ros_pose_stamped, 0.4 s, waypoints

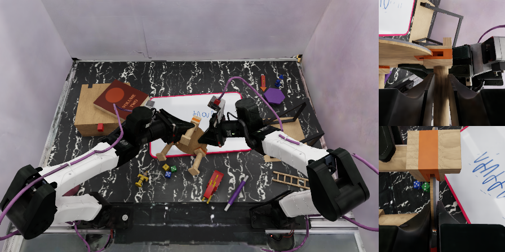R 243 -35 145, 17 91 -37, 85 -33 -41, 5. L 253 8 211, 56 -74 -37, 31 -23 92, 19. Camera -168 12 930, 51 -1 -86, 0 -100 1
right_pose: {position: {x: 0.2434, y: -0.0349, z: 0.1452}, orientation: {x: -0.740, y: -0.372, z: -0.340, w: 0.445}}
right_gripper: {position: 0.0049}
left_pose: {position: {x: 0.2526, y: 0.0076, z: 0.2111}, orientation: {x: 0.769, y: 0.305, z: 0.147, w: 0.542}}
left_gripper: {position: 0.0188}

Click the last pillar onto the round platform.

right_pose: {position: {x: 0.2444, y: -0.0343, z: 0.1462}, orientation: {x: -0.739, y: -0.371, z: -0.346, w: 0.443}}
right_gripper: {position: 0.0000}
left_pose: {position: {x: 0.2514, y: 0.0081, z: 0.2051}, orientation: {x: 0.774, y: 0.305, z: 0.144, w: 0.536}}
left_gripper: {position: 0.0000}
